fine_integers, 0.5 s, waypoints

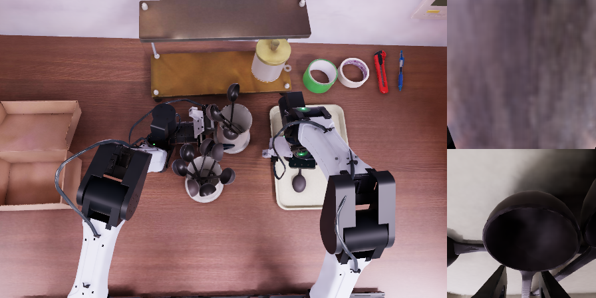R 379 -277 26, -6 -41 -91, 99 -15 0, 26. L 450 -57 50, 8 -100 -6, -100 -8 0, 84. Camera 150 2 864, 29 -5 -96, -1 -100 5
37883,-27667,2632,21456,18466,-4658,2554,44953,-5736,4960,13130,-12077,12400,8392

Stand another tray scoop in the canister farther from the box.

38047,-27652,2726,21523,18383,-4634,0,44953,-5736,4961,13131,-12077,12407,7000
